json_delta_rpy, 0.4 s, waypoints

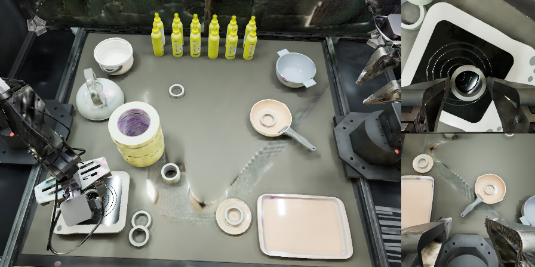R -3 -323 267, -2 51 -86, 100 4 0, 43. L -188 258 49, -20 -9 -98, -51 86 2, 45. Camera -368 2 730, 48 0 -88, 4 -100 2

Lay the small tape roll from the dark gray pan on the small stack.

{"right": {"position": {"x": -0.1, "y": -0.2, "z": -0.2}, "rotation": {"roll": -0.1, "pitch": 0.0, "yaw": 0.0}, "grip": 0.79}, "left": {"position": {"x": 3.6, "y": -19.1, "z": 49.7}, "rotation": {"roll": -1.3, "pitch": 1.0, "yaw": 2.1}, "grip": 0.62}}
